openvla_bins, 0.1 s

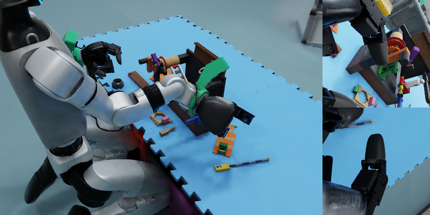R 205 21 811, 65 29 70, 67 21 -71, 25, tips 6 69 125, 3 103 118, -42 46 51. L -151 -122 964, 60 63 -50, -77 62 -14, 51, tips -8 -57 130, -9 -116 125, -46 -48 60. Camera 655, 0 -79 -62

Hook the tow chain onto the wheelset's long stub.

125 139 129 130 130 140 86 128 128 128 128 128 128 128 128 128 128 128 128 128 128 128 152 128 128 128 128 128 128 128 128 128
